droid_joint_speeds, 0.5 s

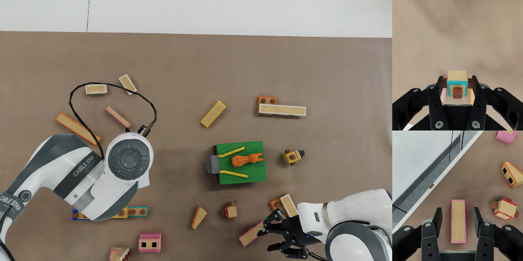R joints 21 -26 -13 -158 38 110 -134, 249 -215 111, -40 58 -71, 83 56 0, 47. L joints -27 5 -6 -121 20 126 85, 516 180 106, 14 22 -96, -81 59 2, 54. Camera 452 1 864, 15 -2 -99, 0 -100 2

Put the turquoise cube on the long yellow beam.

[0.00, 0.00, 0.00, 0.00, 0.00, 0.00, 0.00, 0.47, -0.01, -0.35, -0.01, -0.34, -0.07, -0.13, -0.42, 0.84]
